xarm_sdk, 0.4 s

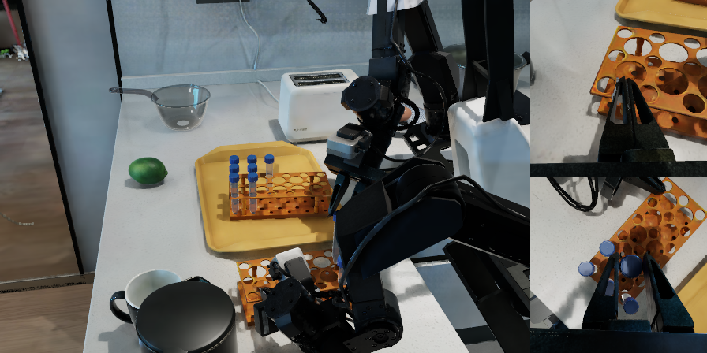R 302 58 172, 46 48 -74, 73 -69 0, 20. L 430 120 67, 38 -88 -30, -92 -38 -4, 0. Camera 491 745 658, -8 -85 -51, -100 10 0
right.set_servo_cartesian([301.6, 57.7, 172.2, 179.8, -41.9, 46.8])
right.set_gripper_position(171)
left.set_servo_cartesian([429.5, 119.7, 66.9, -172.6, -72.6, -74.5])
left.set_gripper_position(0)

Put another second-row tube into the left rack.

right.set_servo_cartesian([300.5, 57.2, 163.8, 179.4, -41.5, 47.6])
right.set_gripper_position(80)
left.set_servo_cartesian([423.4, 122.9, 53.4, -179.9, -70.6, -67.0])
